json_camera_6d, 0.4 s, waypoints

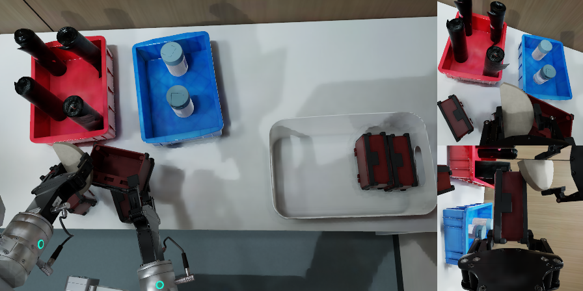R -139 76 683, -25 -89 38, -17 -35 -92, 46. L -245 36 651, 9 -56 83, 89 -32 -32, 45. Camera 861, -9 -25 -96
{"right": {"position": [-0.139, 0.076, 0.683], "rotation": [-0.952, 0.299, 0.065, -0.171, -0.346, -0.923], "gripper": 0.046}, "left": {"position": [-0.245, 0.036, 0.651], "rotation": [-0.440, -0.767, -0.466, 0.893, -0.320, -0.316], "gripper": 0.045}}

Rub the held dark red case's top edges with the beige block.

{"right": {"position": [-0.139, 0.075, 0.683], "rotation": [-0.952, 0.298, 0.064, -0.170, -0.345, -0.923], "gripper": 0.000}, "left": {"position": [-0.251, 0.037, 0.656], "rotation": [-0.437, -0.749, -0.498, 0.897, -0.325, -0.299], "gripper": 0.041}}
